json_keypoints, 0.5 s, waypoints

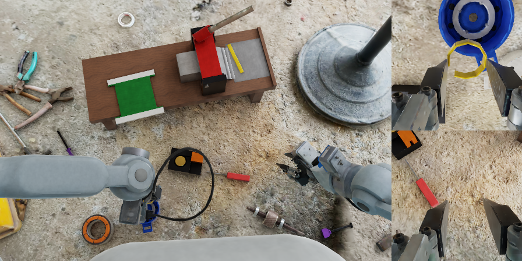R 320 -238 187, 40 41 -82, 71 -70 0, 35. L 253 131 120, 1 0 -100, 19 98 0, 36. Camera 104 7 1197, 29 -2 -96, -5 -100 0
{"right": {"points": [271.9, -286.9, 285.1, 300.9, -218.8, 186.7, 339.8, -257.4, 186.8]}, "left": {"points": [252.6, 131.5, 239.7, 258.7, 158.5, 119.6, 248.3, 103.7, 119.7]}}

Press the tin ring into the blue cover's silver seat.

{"right": {"points": [271.7, -286.8, 285.0, 300.2, -218.3, 186.6, 340.2, -257.9, 186.7]}, "left": {"points": [232.4, 144.4, 223.9, 238.0, 165.9, 103.8, 227.7, 122.1, 103.9]}}
